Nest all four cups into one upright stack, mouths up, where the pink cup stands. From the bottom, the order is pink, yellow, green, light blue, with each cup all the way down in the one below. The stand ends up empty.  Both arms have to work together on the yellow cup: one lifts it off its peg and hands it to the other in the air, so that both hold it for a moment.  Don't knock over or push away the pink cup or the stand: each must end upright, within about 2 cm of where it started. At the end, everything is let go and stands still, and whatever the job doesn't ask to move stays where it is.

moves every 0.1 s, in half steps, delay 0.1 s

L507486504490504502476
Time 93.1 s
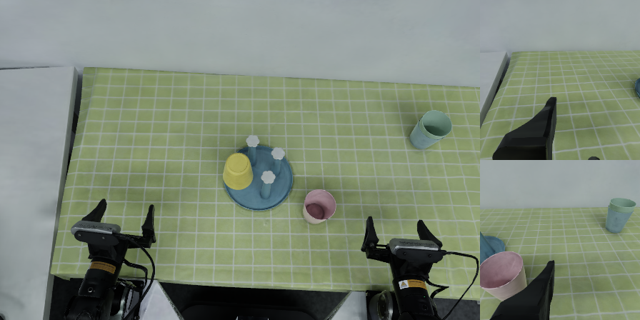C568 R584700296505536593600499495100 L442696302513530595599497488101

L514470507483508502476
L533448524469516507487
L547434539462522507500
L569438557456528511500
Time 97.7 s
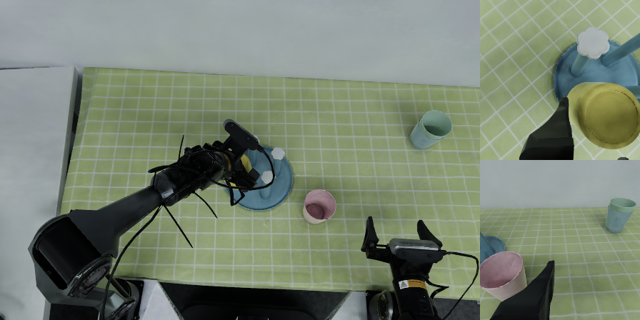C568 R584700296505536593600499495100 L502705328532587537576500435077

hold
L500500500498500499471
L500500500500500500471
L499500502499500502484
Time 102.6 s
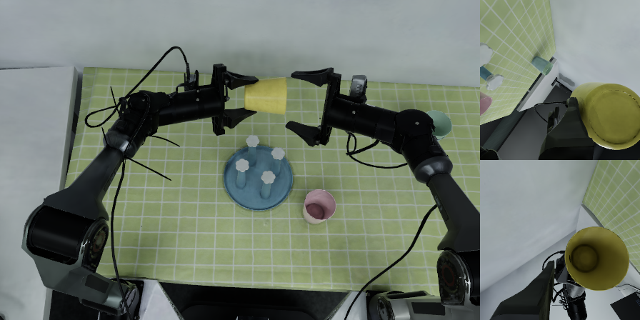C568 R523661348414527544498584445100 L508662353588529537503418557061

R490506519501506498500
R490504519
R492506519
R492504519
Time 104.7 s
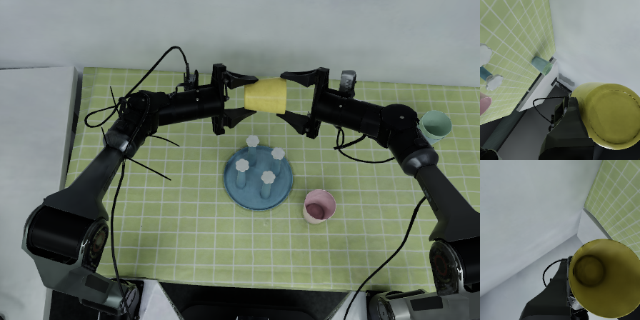C568 R519663352416527547497584446075 L508662353588528538503417556061

R500498500500500500488
R500498500500500500488
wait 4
L500500500501500503531
L500500500501500503531
L500500500500500500521
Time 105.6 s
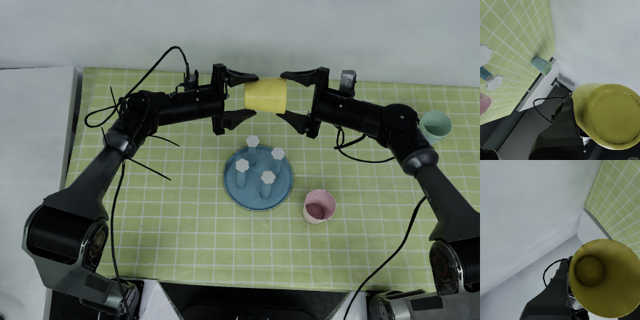C568 R519662352416527547497584446075 L508662353588529537503417556087

hold
hold
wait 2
R514502499 L480492492
R526502498 L457484482
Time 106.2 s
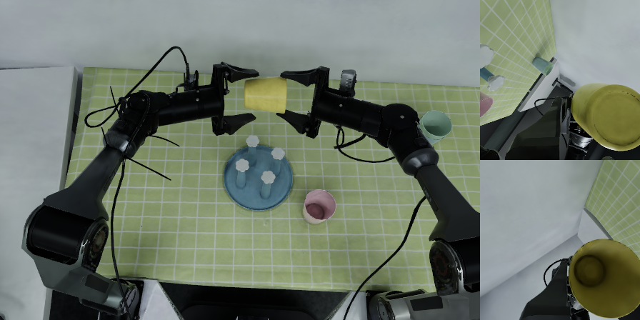C568 R519662352416527547497584446075 L507662353588529537503417556090

R544514476508490480490 L421476470
R556524455518480462490 L397470459
R552532435526470446490 L410478464
R547536428529466441490 L434488470
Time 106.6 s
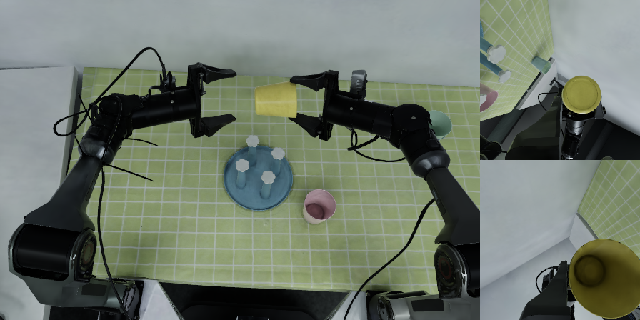C568 R527665348418537544514587452075 L492657349588527539501417556090

R542540425530466439490 L469498481
R542542425530466439490 L489502487
R543544428531466437490 L497502492
R544544428529468436490 L499502493
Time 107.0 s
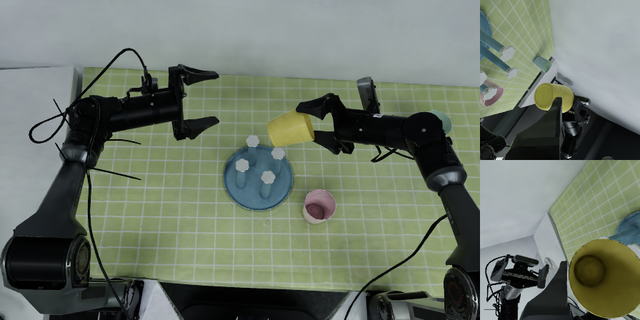C568 R534671337427557537550582473075 L488656348588528538501417556090

R543542428529468436490 L499502493
R542542429529468436490 L501502494
R543542432531468437490
R544542437534468436490
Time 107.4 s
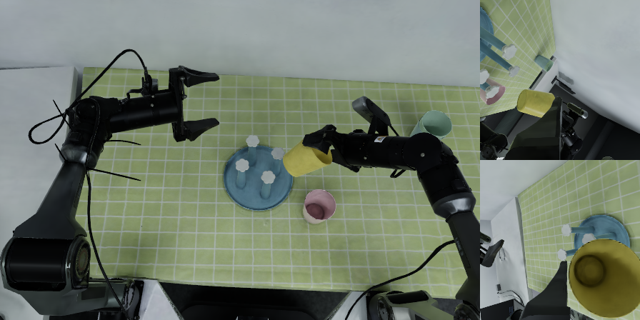C568 R541678324443574535578562497075 L488657347588528538502417556090

R545540440534468436490
R547538441534470436490
R548536444533472438490
R548534448533474441490
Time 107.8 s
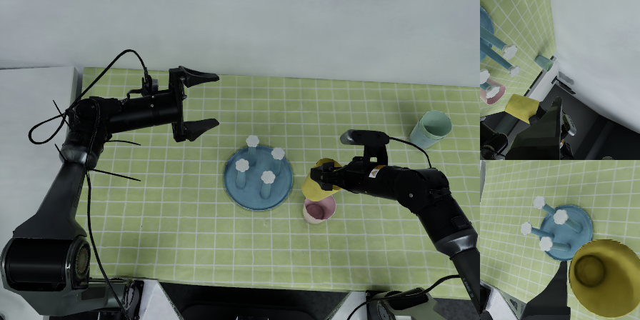C568 R548685313463584540593530523075 L488657347588528538502417556090

R537524463526480455490
R527516478519486467490
R515506492513494484490
R507502499508498493490
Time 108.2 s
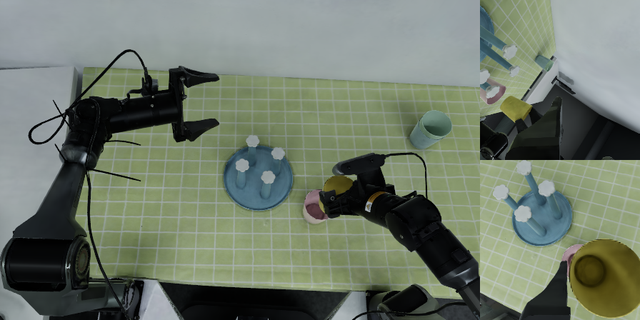C568 R553688308477586546593506535075 L488657347588528538502417556090

R504500502
hold
hold
hold
